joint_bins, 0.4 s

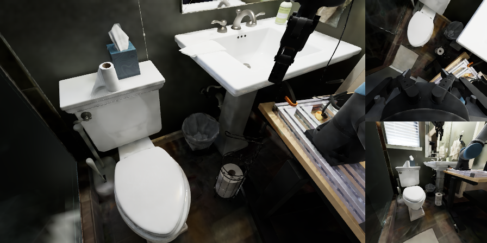R joints -204 -117 115 -90 -89 18, 333 1 1101, 3 0 -100, -67 -74 -2, 85. Camera 565 273 1275, -11 -68 -72, -99 16 0

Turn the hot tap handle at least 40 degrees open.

117 127 137 103 125 124 255
